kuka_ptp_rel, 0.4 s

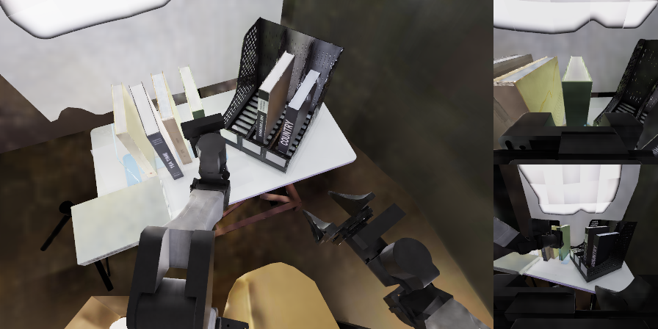R joints 43 79 32 42 -3 0, 304 40 165, 70 71 -8, 72 -70 0, 74. L joints 6 100 47 42 -23 -3, 470 367 123, 86 49 -17, 49 -87 -2, 26. Camera 93 168 744, 44 8 -90, 19 -98 0

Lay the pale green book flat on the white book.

L: PTP_REL {A1 0.03, A2 -0.68, A3 0.94, A4 -1.70, A5 0.00, A6 0.03}
L: GRIP(0.0)
